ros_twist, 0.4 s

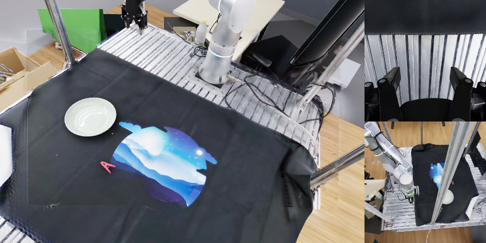R 164 -378 194, -1 -4 -100, 3 -100 4, 66. Camera 919 226 800, -56 -21 -80, -50 86 12

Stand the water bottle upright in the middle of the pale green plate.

twist: {linear: {x: -0.275, y: -0.028, z: 0.024}, angular: {x: 0.07, y: -0.01, z: -0.09}}
gripper: {position: 0.066}
